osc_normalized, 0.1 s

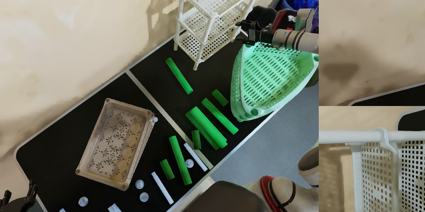R 405 -583 223, 86 12 -50, -51 0 -86, 56. L 423 335 249, 79 -21 -58, -27 -96 -2, 63. Camera 190 5 908, 25 -21 -95, -64 -77 0

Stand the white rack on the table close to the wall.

[0.049, -0.001, -0.035, 0.000, 0.000, 0.000, -0.79, 0.000, 0.000, 0.000, 0.000, 0.000, 0.000, -1.00]
